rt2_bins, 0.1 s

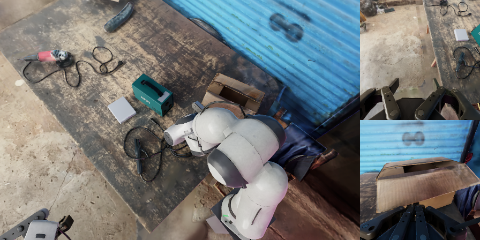R 439 -490 167, 8 -91 -40, -100 -8 -2, 1. L 348 330 401, 48 0 -88, 0 -100 0, 85. Camera 86 7 1222, 35 -27 -90, -60 -80 0

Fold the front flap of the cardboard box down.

0 129 127 139 139 130 132 252 128 128 128 128 128 128 9
